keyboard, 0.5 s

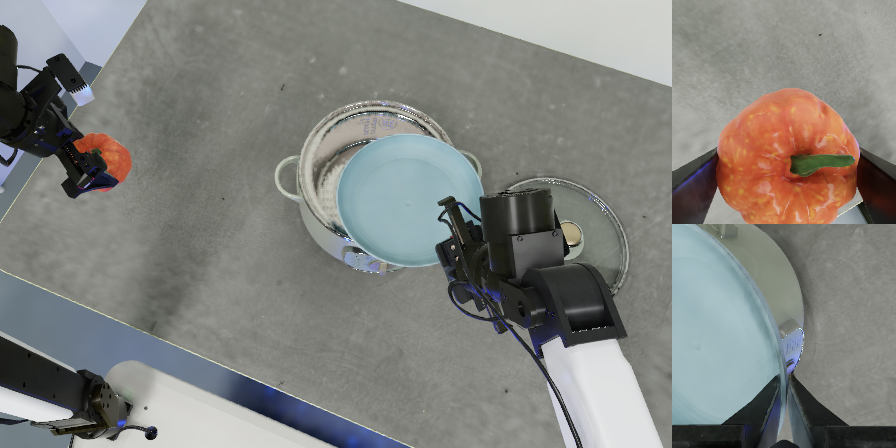R 140 616 170, -20 91 37, 40 42 -81, 4. L -330 624 309, 26 96 8, 62 -11 -77, 76. Camera 802, 0 94 33, 100 0 0

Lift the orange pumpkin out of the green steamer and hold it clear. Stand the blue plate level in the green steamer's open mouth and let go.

R> a38 f2 w49 k1 e4 l1 x4 L> a74 f9 w2 k1 j1 x22
